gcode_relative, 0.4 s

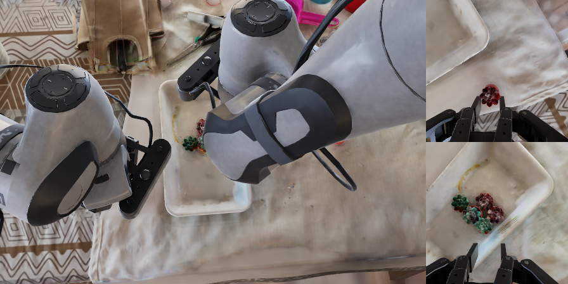R 365 -97 60, 2 0 -100, 70 -71 1, 37. L 294 116 37, -1 -4 -100, -85 52 -1, 31. Camera 17 -6 849, 40 -5 -92, -8 -100 2

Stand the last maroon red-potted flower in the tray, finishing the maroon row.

T1 G91 G1 X5.6 Y-54.9 Z7.4 A0.0 B0.2 C0.0 S54.3
T2 G91 G1 X37.2 Y-23.0 Z28.5 A0.4 B-0.1 C-2.4 S18.2
